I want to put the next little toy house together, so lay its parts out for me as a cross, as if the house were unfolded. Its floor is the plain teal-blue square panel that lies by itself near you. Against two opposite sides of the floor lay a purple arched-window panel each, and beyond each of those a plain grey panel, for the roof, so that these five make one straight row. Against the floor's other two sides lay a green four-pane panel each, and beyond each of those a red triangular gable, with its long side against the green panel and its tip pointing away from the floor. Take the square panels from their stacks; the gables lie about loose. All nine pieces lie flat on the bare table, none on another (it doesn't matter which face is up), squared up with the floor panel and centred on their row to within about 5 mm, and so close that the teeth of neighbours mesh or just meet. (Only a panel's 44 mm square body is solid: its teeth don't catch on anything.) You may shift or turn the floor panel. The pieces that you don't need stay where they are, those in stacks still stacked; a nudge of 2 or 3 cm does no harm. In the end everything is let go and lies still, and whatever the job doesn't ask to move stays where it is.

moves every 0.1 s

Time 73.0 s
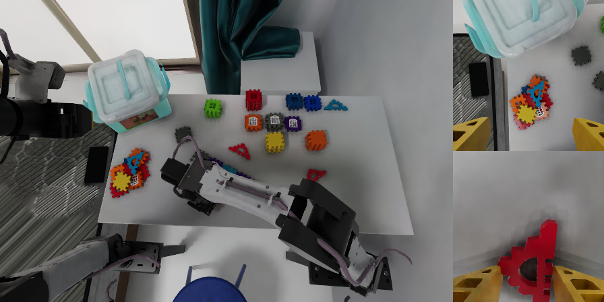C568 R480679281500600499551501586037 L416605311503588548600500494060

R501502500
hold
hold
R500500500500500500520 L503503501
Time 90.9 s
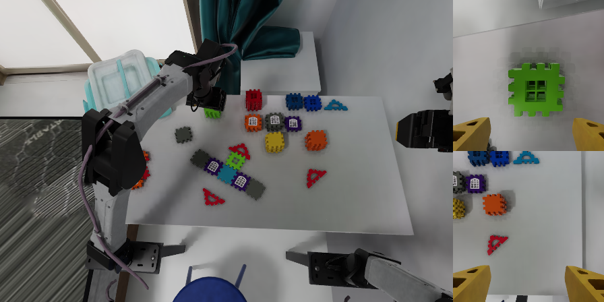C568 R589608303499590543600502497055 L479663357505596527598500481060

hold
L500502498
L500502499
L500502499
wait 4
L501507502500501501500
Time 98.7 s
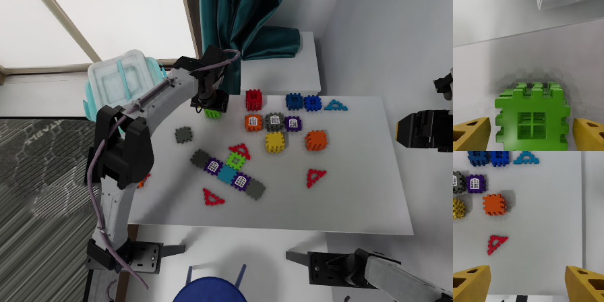C568 R589608303499590543600502497055 L481671360505596527598500480060

hold
hold
L500500499500500500468
L500499500500500500468
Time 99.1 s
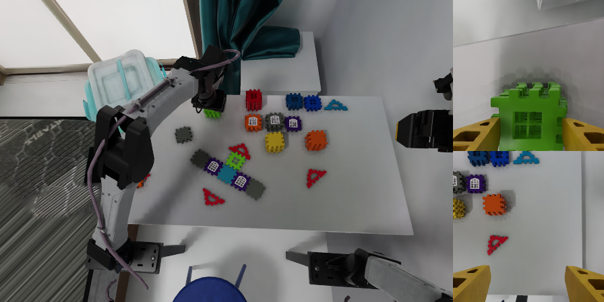C568 R589608303499590543600502497055 L481671360505596527598500480043

L500499500500500500485
L500499500500500500487
L501489502502500499487
L503479504504500498487
L503471504503500498490
L503463504503500498490
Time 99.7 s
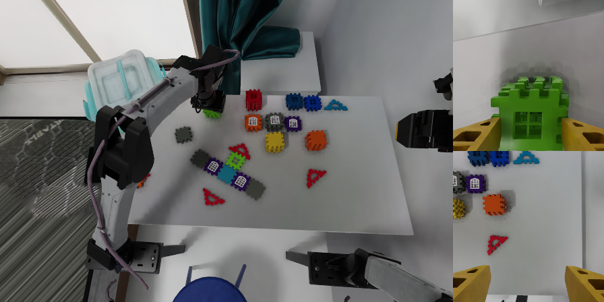C568 R589608303499590543600502497055 L480670359504597525598501480043

L505458504505500497490
L505461500505501497490
L504469480504503498490
L506469464504505498490
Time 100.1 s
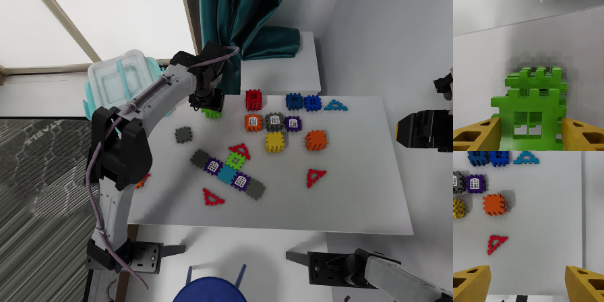C568 R589608303499590543600502497055 L479667356503597523598501480043

L503471438504508498490
L506475421504511497490
L506478411504513497490
L505480411504513497490
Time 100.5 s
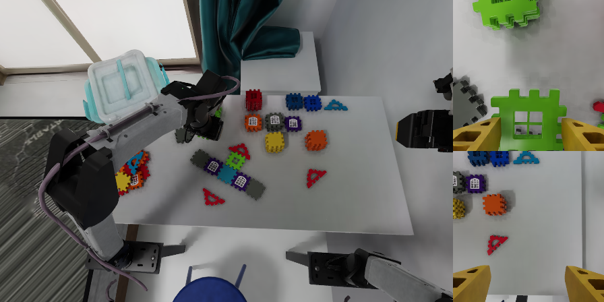C568 R589608303499590543600502497055 L479664329506597522595501468043

L506482413503512497490
L507484415503511496490
L510491423503509496490
L511496430504507496490
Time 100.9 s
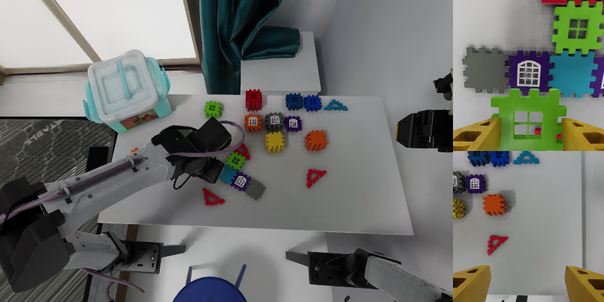C568 R589608303499590543600502497055 L481662299511597520588500452043

L511504451504503497490
L509509468503500497490
L507512489503497497490
L506512498503497498490
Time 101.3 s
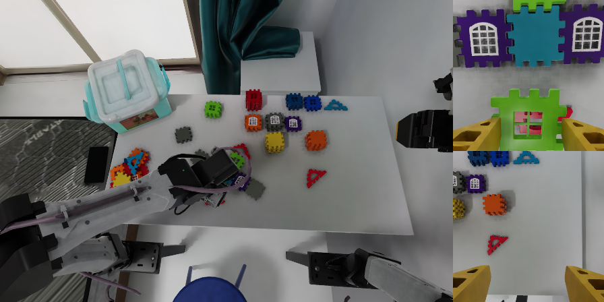C568 R589608303499590543600502497055 L485667289514597521586499448043

L505510503503497499490
L503511501
L501506500
hold
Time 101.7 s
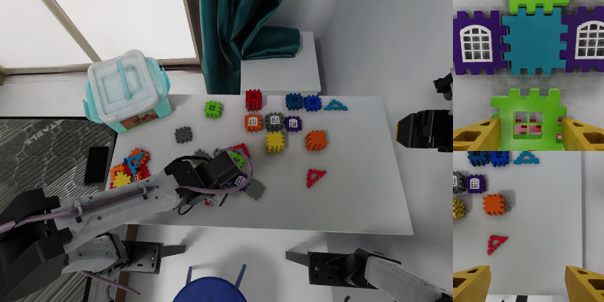C568 R589608303499590543600502497055 L486671289513597521586499449043

hold
L501498500
hold
hold
